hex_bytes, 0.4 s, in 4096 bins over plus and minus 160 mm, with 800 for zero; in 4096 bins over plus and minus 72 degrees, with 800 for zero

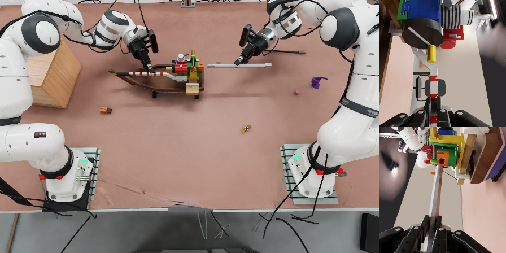R 212 855 647, -71 0 -70, 0 100 0, 16. L -168 849 600, 48 -2 -87, 1 -100 2, 12. Camera 1027, 0 93 37, 100 0 0

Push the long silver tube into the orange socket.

8077FD803800800800FFF800800800800800800FFF
